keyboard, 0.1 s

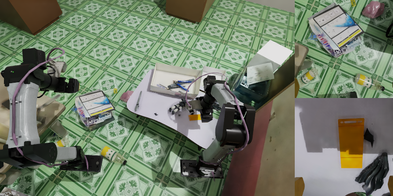R 299 818 401, -3 100 -5, -7 5 100, 84. L -379 586 420, 4 89 45, 100 -1 -6, 94. Camera 896, -1 85 52, 100 1 0

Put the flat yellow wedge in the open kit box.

R> r1
